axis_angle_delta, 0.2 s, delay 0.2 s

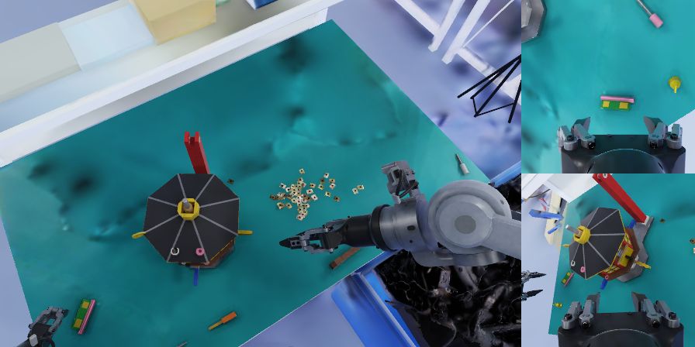R 350 -69 259, 19 68 -71, 36 -72 -60, 47. L 259 395 122, 37 6 -93, -88 33 -33, 78. Camera 167 11 906, 45 -5 -89, -12 -99 0

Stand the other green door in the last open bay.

right position: 0.0 0.0 0.0; gripper: 4.7
left position: 2.3 1.6 -2.7; rotation: 0.46 0.87 0.15 16.5; gripper: 7.8
